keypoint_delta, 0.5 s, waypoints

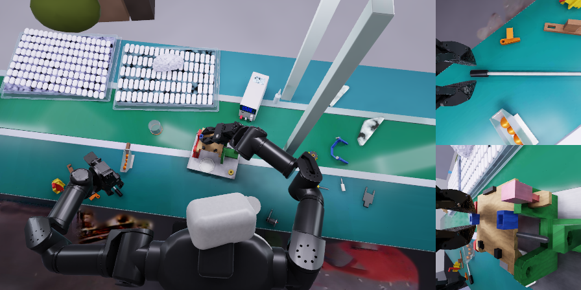R -77 1259 492, -68 71 17, -23 2 -97, 22. L -489 1336 249, -10 99 -12, 70 16 69, 28. Camera 1389, 0 94 34, 100 0 0

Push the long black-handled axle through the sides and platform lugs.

R500500500495500479506500522 L499536495502501503496499497
